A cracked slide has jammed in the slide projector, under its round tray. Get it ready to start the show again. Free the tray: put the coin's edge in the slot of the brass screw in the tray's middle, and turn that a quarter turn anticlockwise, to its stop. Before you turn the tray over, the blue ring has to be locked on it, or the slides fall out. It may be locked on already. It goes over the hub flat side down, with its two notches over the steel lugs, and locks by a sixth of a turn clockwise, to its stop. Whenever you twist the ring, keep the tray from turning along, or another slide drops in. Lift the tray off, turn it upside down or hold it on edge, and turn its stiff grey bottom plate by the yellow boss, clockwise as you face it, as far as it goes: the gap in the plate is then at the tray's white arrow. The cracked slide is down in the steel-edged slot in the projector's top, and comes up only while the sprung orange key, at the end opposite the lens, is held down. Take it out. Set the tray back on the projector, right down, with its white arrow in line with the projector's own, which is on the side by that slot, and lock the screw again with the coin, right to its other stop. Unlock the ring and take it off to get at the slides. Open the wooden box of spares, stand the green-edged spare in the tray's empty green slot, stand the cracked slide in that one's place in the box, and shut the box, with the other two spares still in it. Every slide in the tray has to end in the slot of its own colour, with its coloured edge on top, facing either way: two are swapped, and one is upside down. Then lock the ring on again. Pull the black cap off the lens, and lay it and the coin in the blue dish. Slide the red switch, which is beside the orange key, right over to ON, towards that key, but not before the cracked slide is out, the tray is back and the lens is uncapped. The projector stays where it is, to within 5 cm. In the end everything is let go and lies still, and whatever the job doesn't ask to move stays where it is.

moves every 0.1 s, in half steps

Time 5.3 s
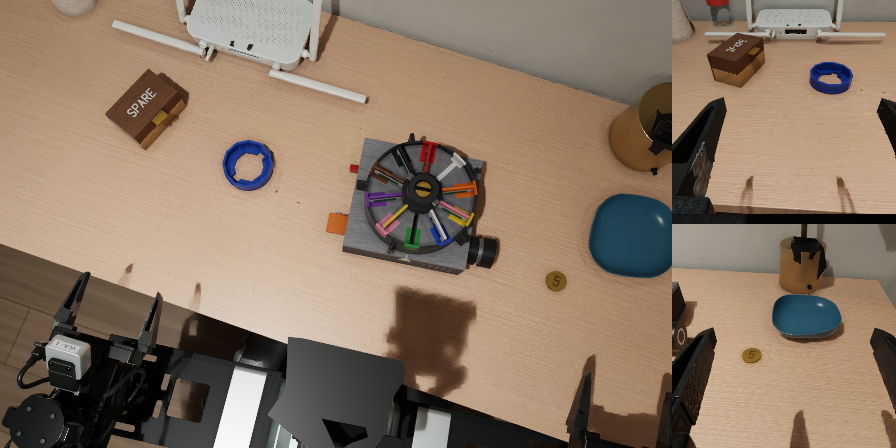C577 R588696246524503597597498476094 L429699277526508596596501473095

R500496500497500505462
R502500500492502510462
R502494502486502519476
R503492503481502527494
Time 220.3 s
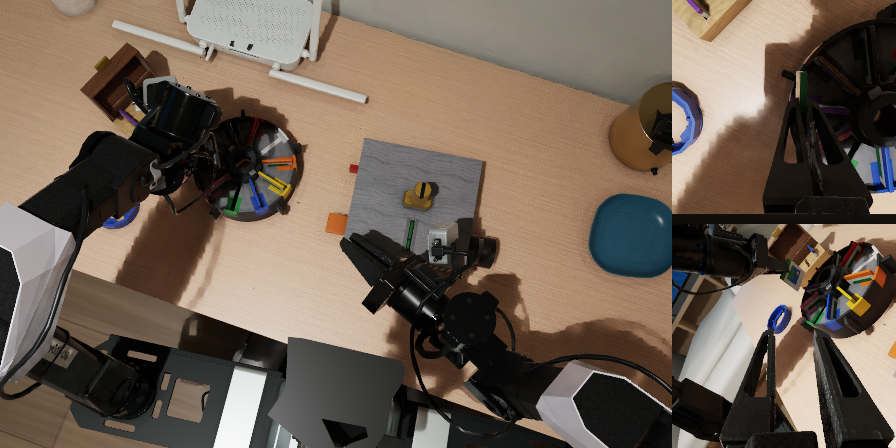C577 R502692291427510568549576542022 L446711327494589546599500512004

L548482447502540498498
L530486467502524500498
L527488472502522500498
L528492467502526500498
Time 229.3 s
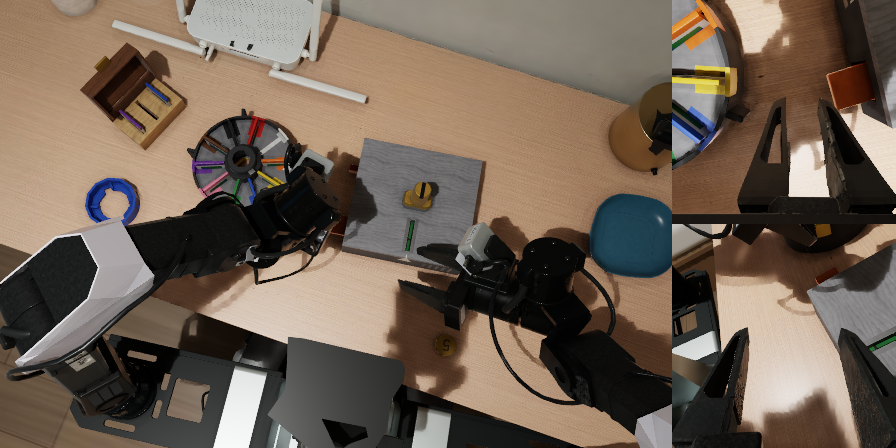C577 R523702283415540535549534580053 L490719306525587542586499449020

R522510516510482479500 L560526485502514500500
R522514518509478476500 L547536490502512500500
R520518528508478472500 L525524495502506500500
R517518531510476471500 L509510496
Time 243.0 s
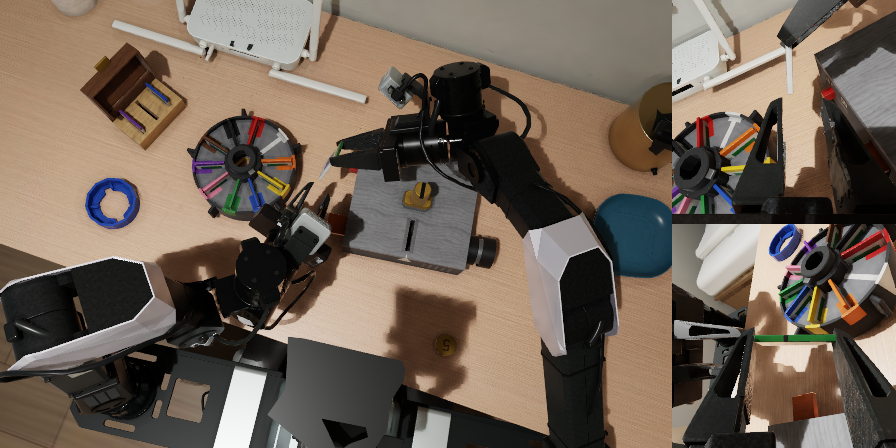C577 R498701323404527498518567572045 L493703310542530585580532449024

R500492498 L502470508506498490500
R500492498 L502470508506496490500
R500492498 L501476506504498491500
R500494498 L501484504503498493500
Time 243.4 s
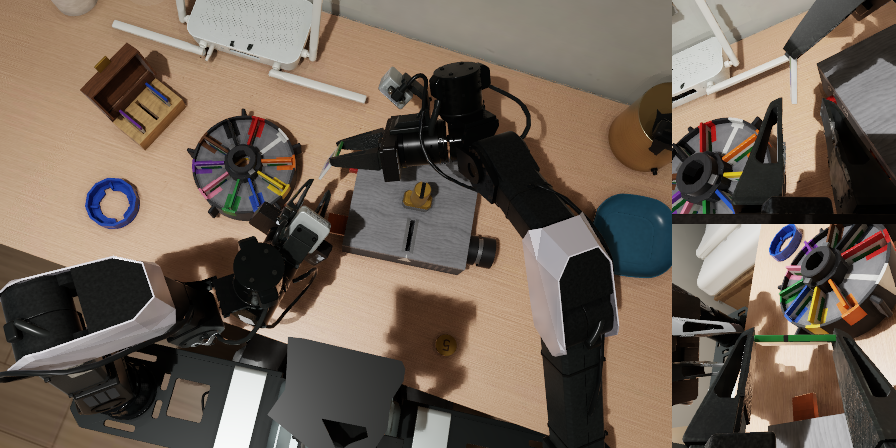C577 R498701323404527498518567572045 L493701310542527586581531450024

R500494498 L500490502
R500496500 L500494502
hold
hold
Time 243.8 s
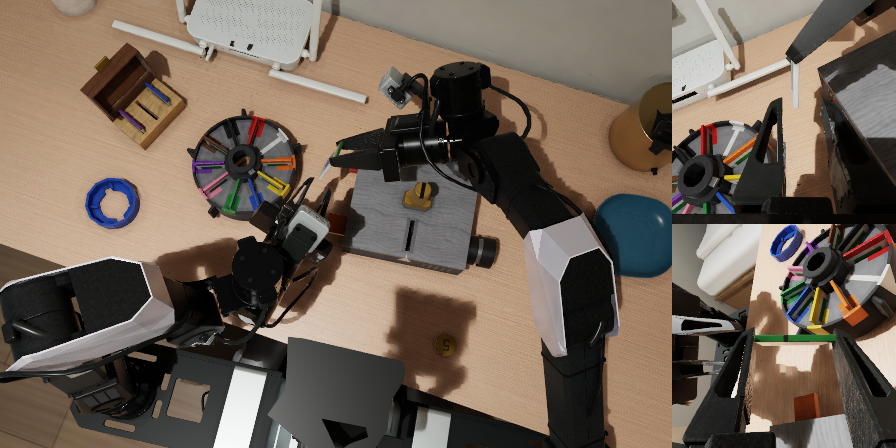C577 R498701322404527498517567572045 L493700311542526587582530451024

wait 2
L503502514
L507506525
L505506525
L506512519
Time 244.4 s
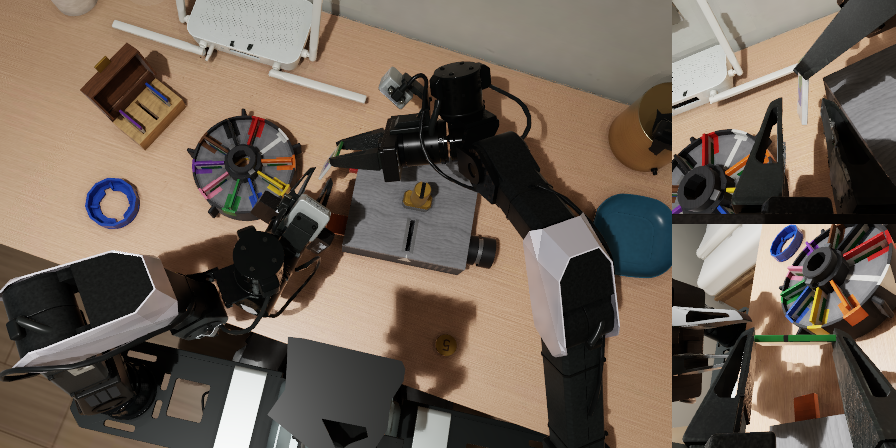C577 R498701322404527498517567572045 L494699314542525587583529452024

L508510517
L507510515
L506508511
L506508511
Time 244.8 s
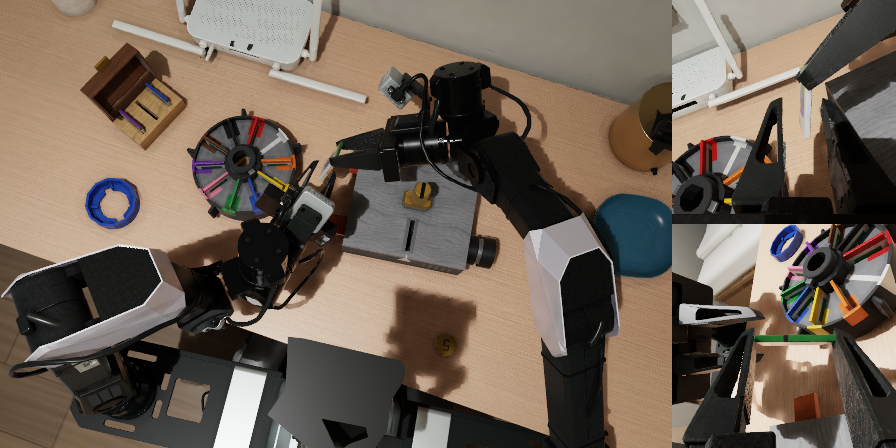C577 R498701322404527498517567572045 L495700317542525587583529452024

L507510513
L504510511
L504508507
L503506505
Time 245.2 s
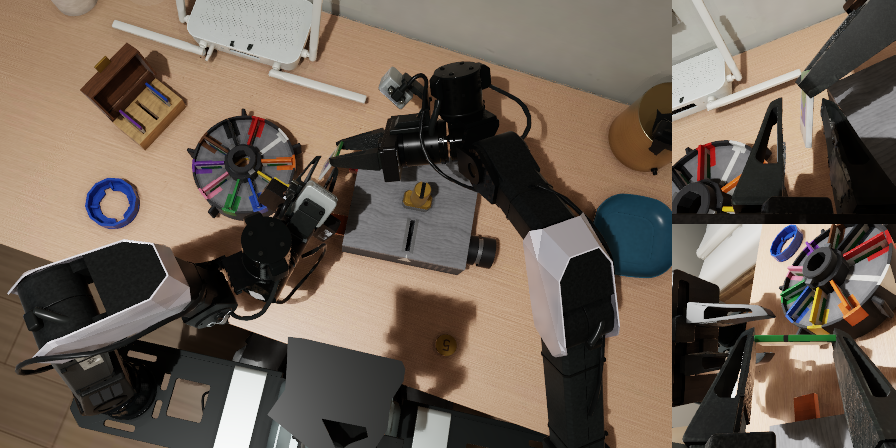C577 R498701322404527498517567572045 L495700318542525587583529452024

L503506503
L502506502
L502506500
L502504500
L502504500
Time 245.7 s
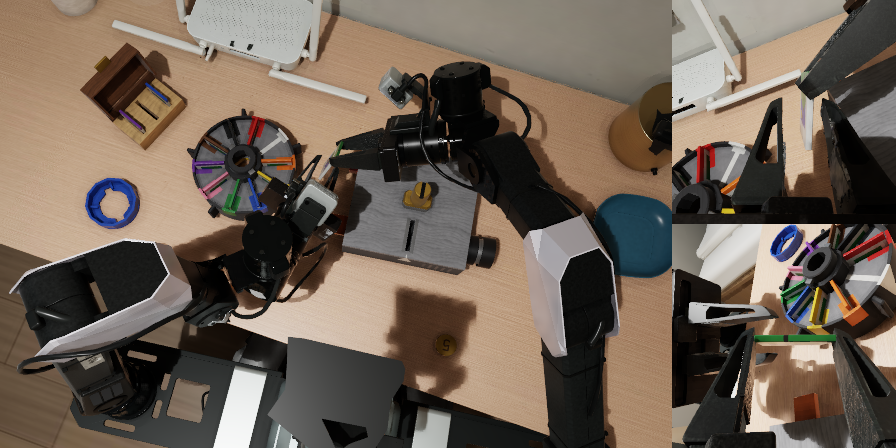C577 R498701322404527498517567572045 L496701319542525587583529452024

L502504500
hold
hold
L500500500500500500477
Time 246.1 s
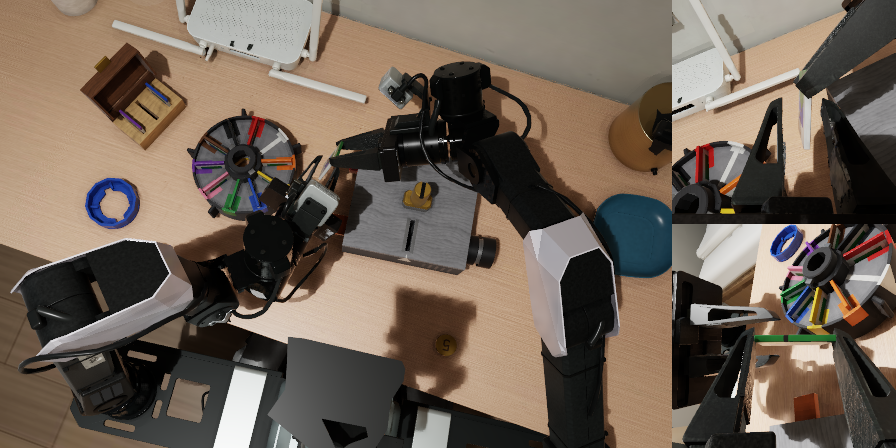C577 R498701322404527498517567572045 L496701319542526587582529452017

L500500500500500500477
L500500500500500500490
hold
hold
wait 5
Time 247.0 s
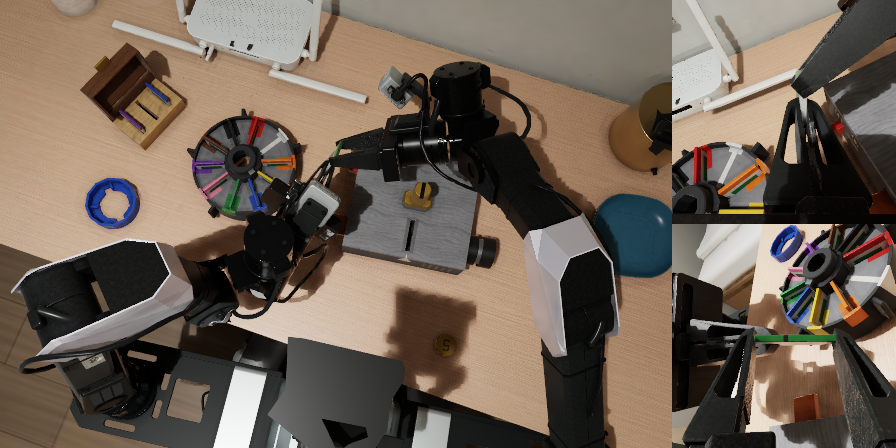C577 R497701323404527498517567572045 L496701319543526587582529451003

R500498500498500502520
R500500500498500502520
R500500500500500500512
hold
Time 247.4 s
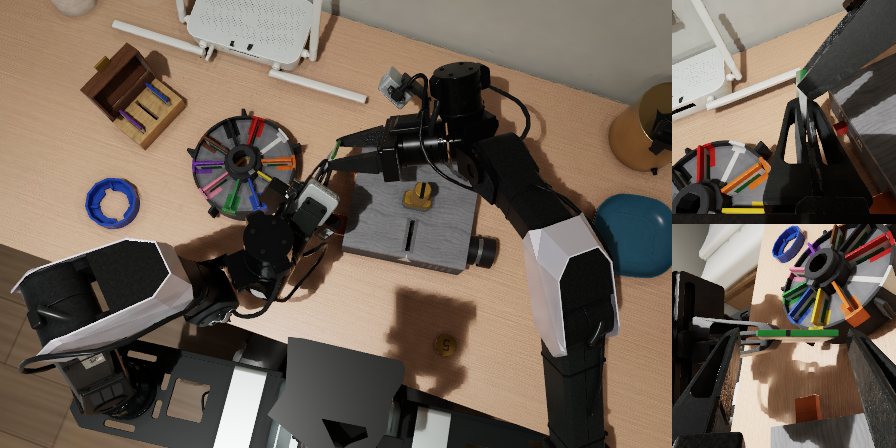C577 R497701322403526498517568572064 L496701319542526587583529452004

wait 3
R504500499
R508498500
R520490500 L498500500
R535482501
R531458500499510506500 L483500508497490497498
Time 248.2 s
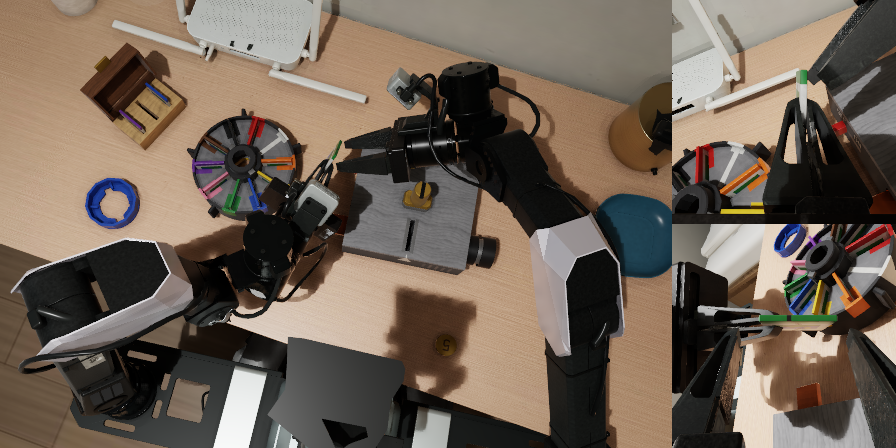C577 R501700322403525498517569570064 L496701319542526587583529452004

R518436498498516511500 L468498513495482495498
R496424489501518512500 L457498518492476493498
R477428487499518513500 L455494520492474491498
R467432481499516513500 L455492520492476493498
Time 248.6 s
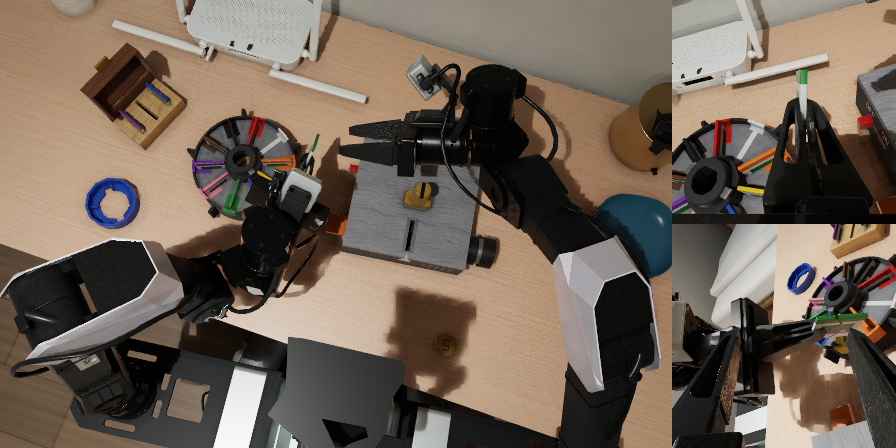C577 R500685322402517511520573566064 L488702322529530591590523464004

R467434481497516513500 L451492521492474493498
R470432482499518513500 L447490522492472491498
R474442485500514510500 L457490519494476491498
R485468489501504506500 L450492523494472491498
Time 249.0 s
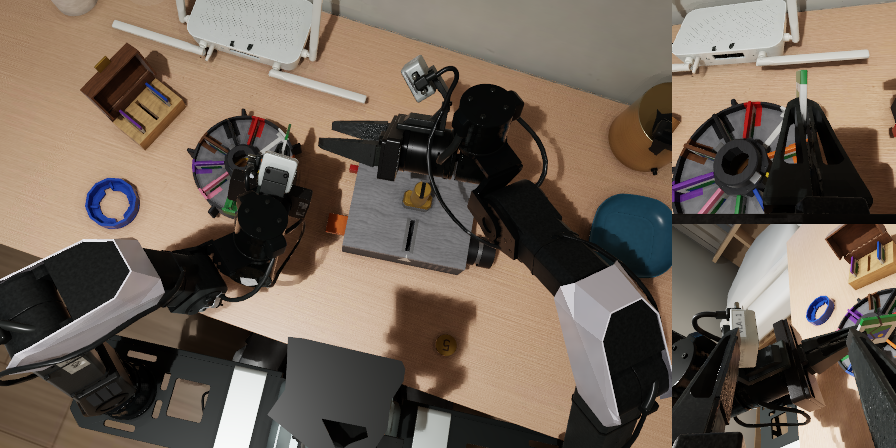C577 R495674319403510521521576562064 L479702326514535593596516479004

R495490495 L438496526490466490498
L431498529488462490498
L431494529490462490498
L431496529490462490498
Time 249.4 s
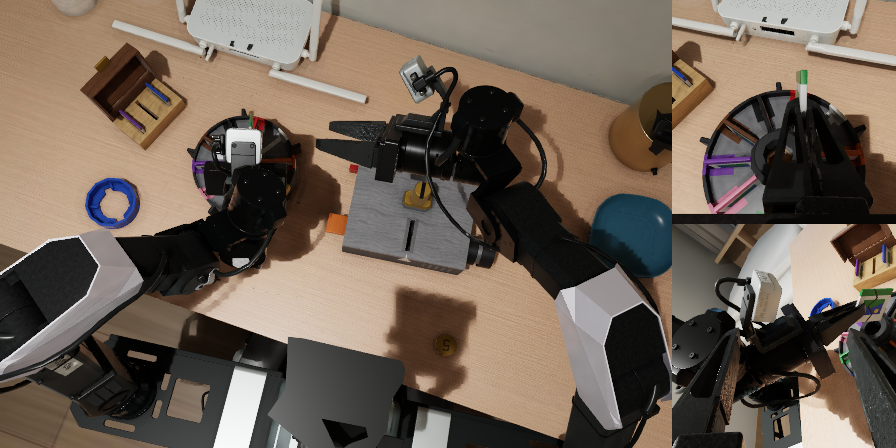C577 R495673319403509521521575562064 L467703330494543590600508503004

L431500529490462492498
L431502529490462492498
L431504529488462492498
L431506529488462492498
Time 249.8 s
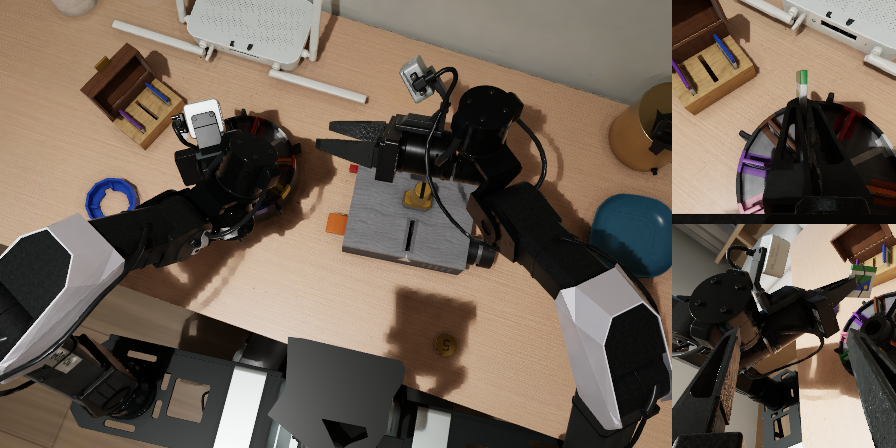C577 R495673319403509521521575562064 L454703335475551582596501528004

L431510529488462492498
L431514529486464493498
L433516529486464491498
L431518529486462491498
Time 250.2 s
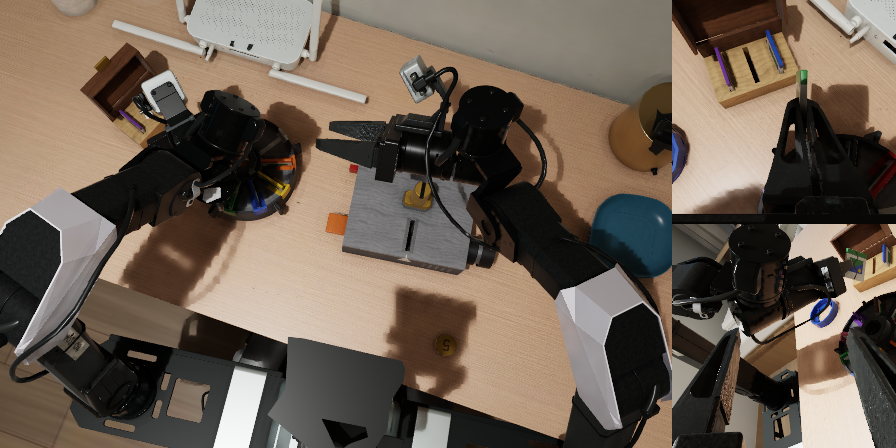C577 R495673319403509521521575562064 L441705340460560569586498552004

L431522529486462493498
L436522528486466493498
L445522522489470494498
L457518518491476496498
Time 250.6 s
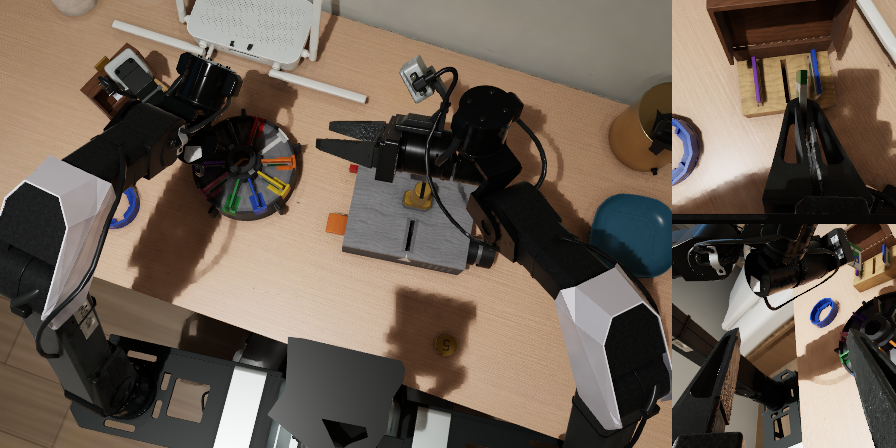C577 R495673319403509521521575562064 L430708345450568554572498569004

L468520515491482498498
L474520514493486497498
L480520511495490497498
L483516508496492499498
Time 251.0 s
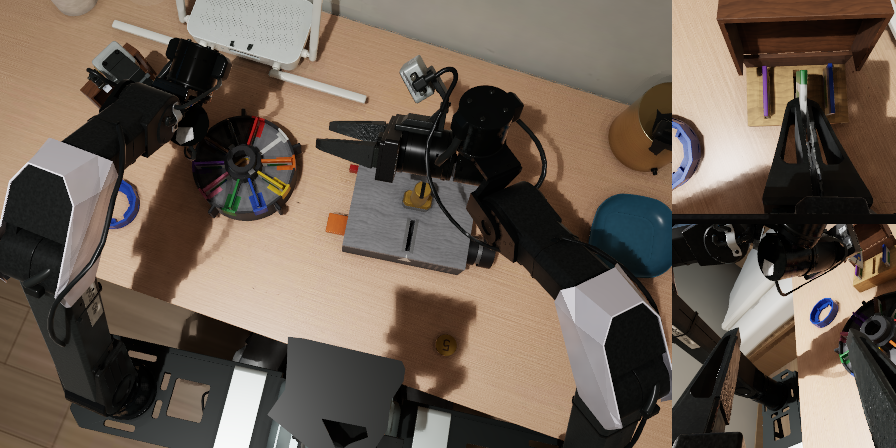C577 R495673319403509521521575562064 L426711347447571547566499575004

L489510504
L493512506
L497514505
L497516505
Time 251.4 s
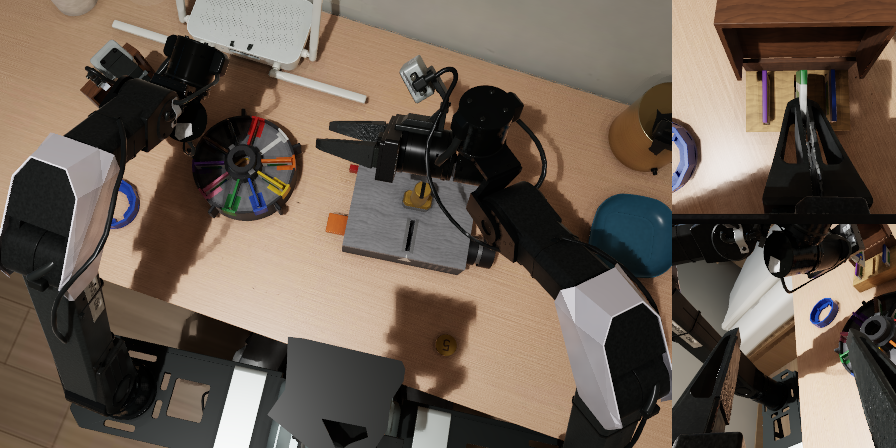C577 R495673319403509521521575562064 L425713348447571546565499576004

L497516503500498500498
L497512503
L498506500
hold
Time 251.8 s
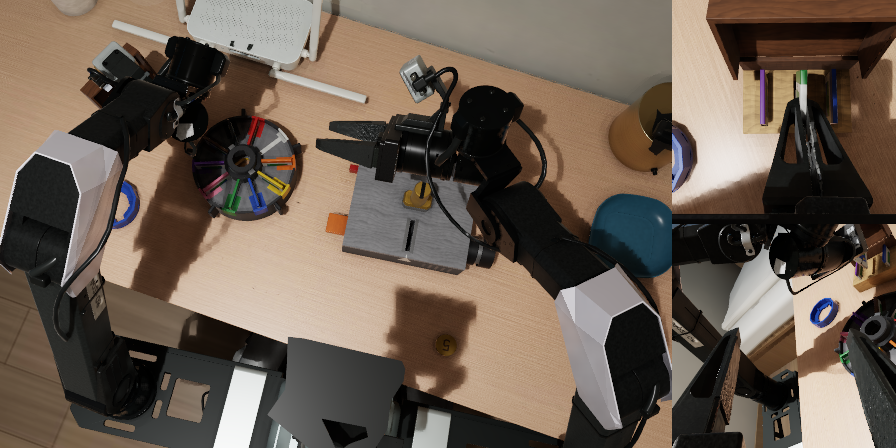C577 R495673319403509521521575562064 L425715348447571546565499576004

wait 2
L494508501498496498498
L492514502497494497498
L495514503497494497498
L495512505
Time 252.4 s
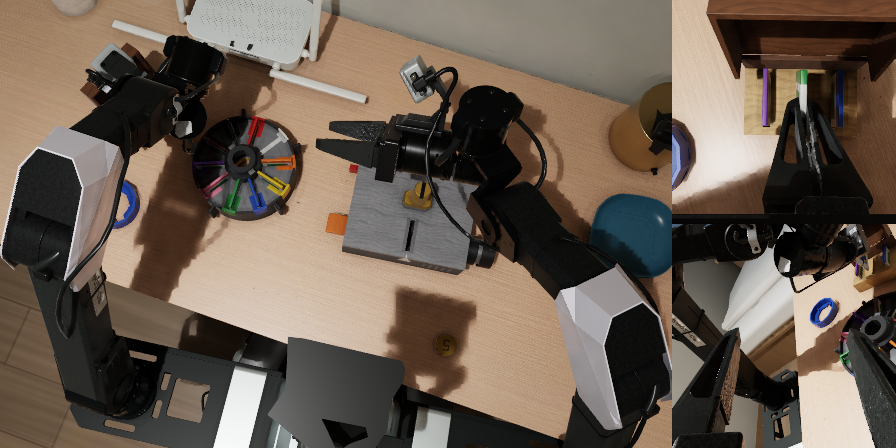C577 R495673319403509521521575562064 L424717349446572543562499578004

L495514507
L497512505
L497510503
L498510502
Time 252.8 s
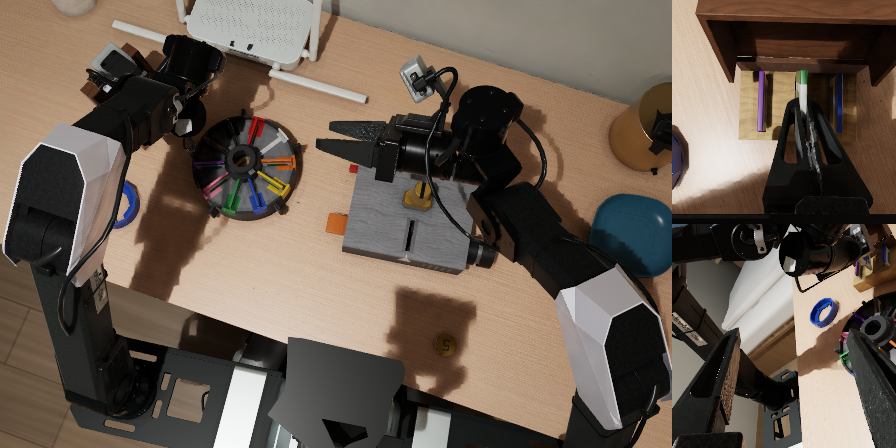C577 R495673319403509521521575562064 L423718350446572543562499579004

L498508500
L500506500
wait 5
L500500502
L500504502
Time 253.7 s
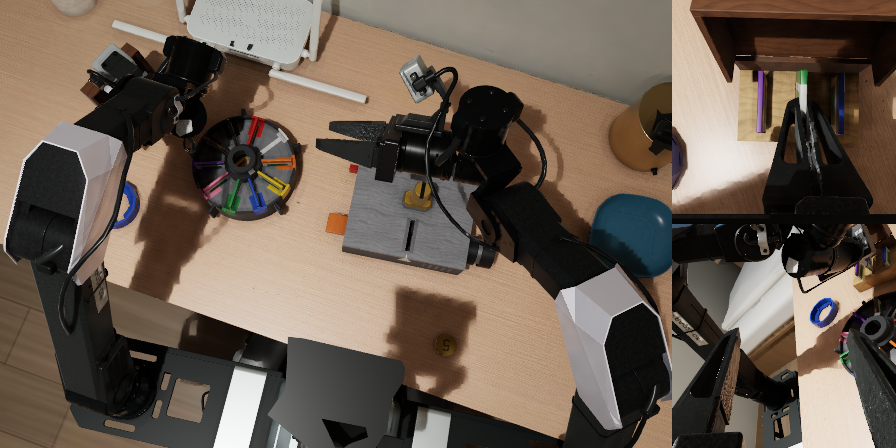C577 R495673319403509521521575562064 L423719350446573543562499579004

L500510500
L500514500
L500516500
L500510500
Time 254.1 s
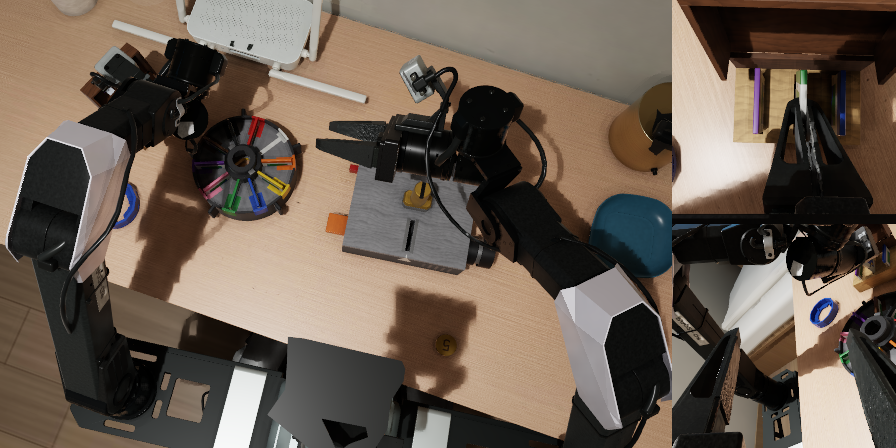C577 R495673319403509521521575562064 L423721350447573543562499579004

hold
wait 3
L502500498
L505500495
L502502500489500488498
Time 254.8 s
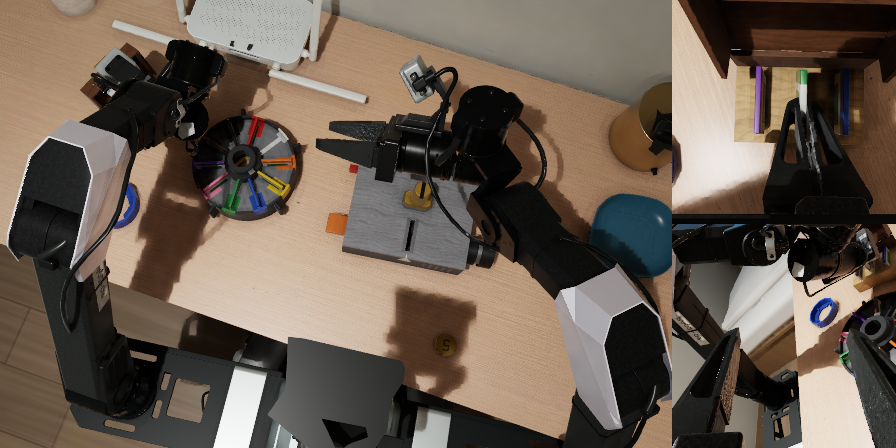C577 R495673319403509521521575562064 L423722350446573543562499579004

L497504503480500476498
L488502509478498474498
L484504510478498474498
L488508509486498485498
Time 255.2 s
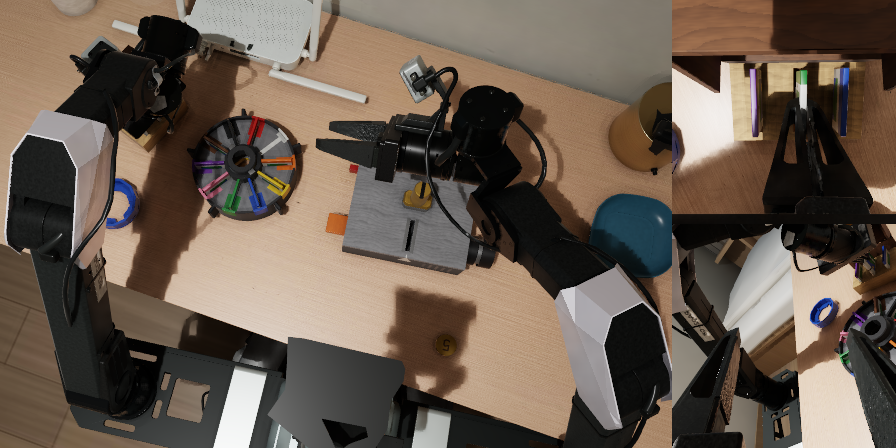C577 R495673319403509521521575562064 L423723350462587531563499578004

L489510504
L496514501
L498516500
L498514500
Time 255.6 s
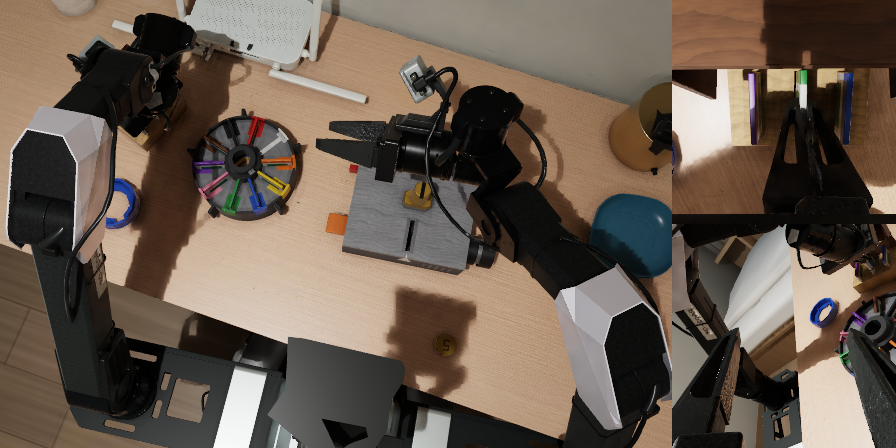C577 R495673319403509521521575562064 L422725351464588529562499579004

L498514500
L498512500
L498510500
L498510500
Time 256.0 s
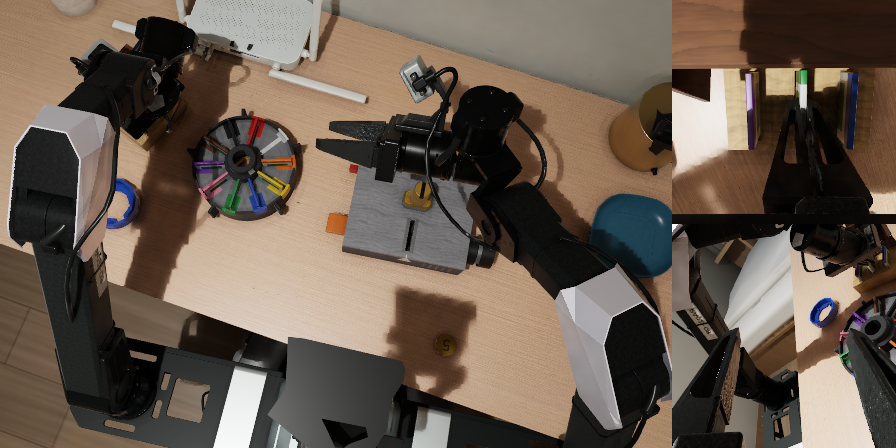C577 R495673319403509521521575562064 L422727351464588529562499579004

L498506500
hold
hold
hold
L498500500500500502514
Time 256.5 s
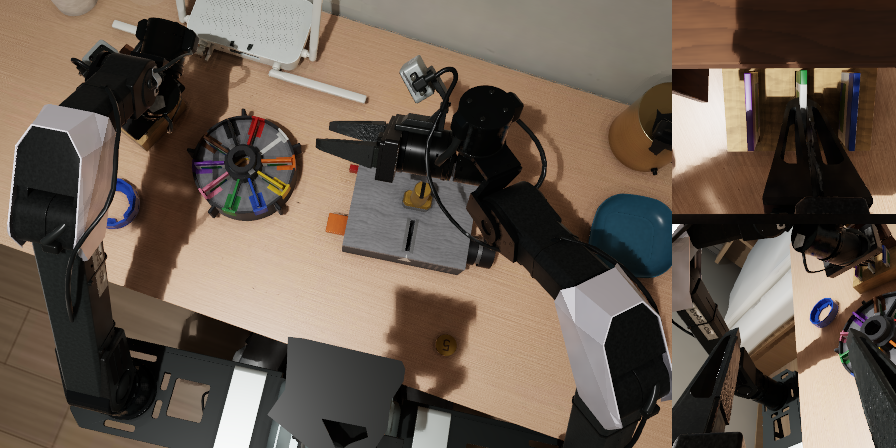C577 R495673319403509521521575562064 L422728351464588529562500579005

L498500500500500502513
L498500500500500500509
hold
hold
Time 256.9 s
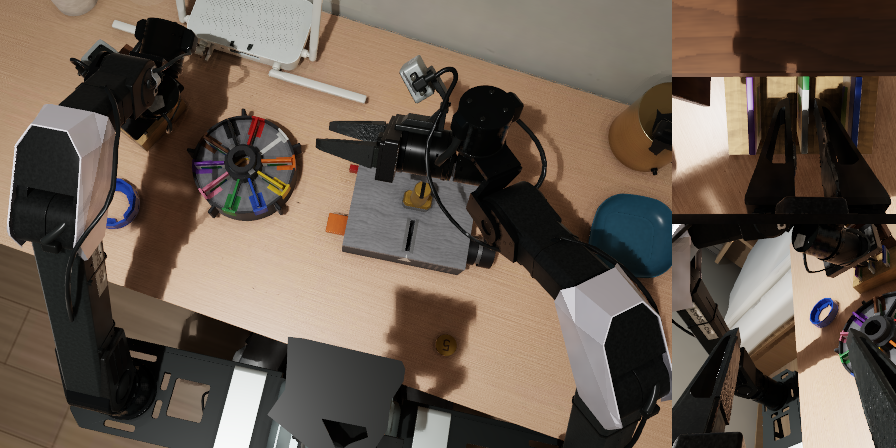C577 R495673319403509521521575562064 L422728351463588529562500579015

hold
L502492500
L502486500
L499462494
L496440489
